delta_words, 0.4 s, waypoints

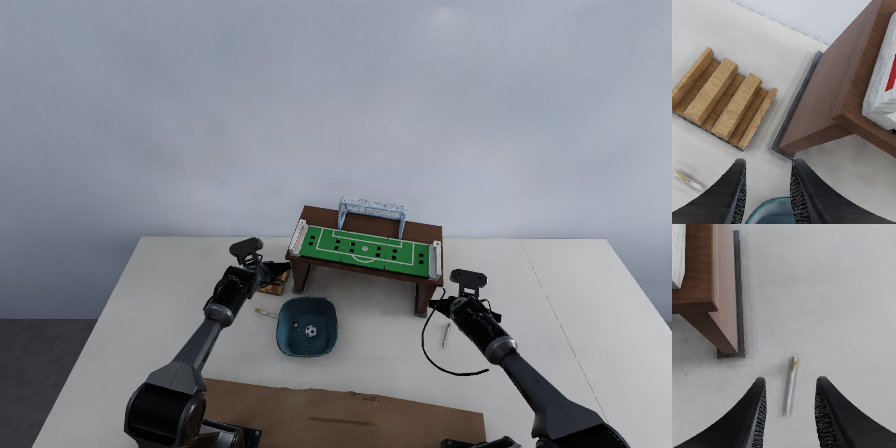R 334 772 396, 23 81 53, 95 -9 -29, 25. L -183 764 494, 5 79 61, 95 -23 23, 25. Camera 987, 1 75 66, 100 -1 0

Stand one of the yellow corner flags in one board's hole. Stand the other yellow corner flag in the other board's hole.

R right 25 down 111 away 3 tipnear 32 cw 9 tipleft 14 close 1 L left 32 down 88 near 6 tipnear 24 ccw 29 tipright 13 close 1
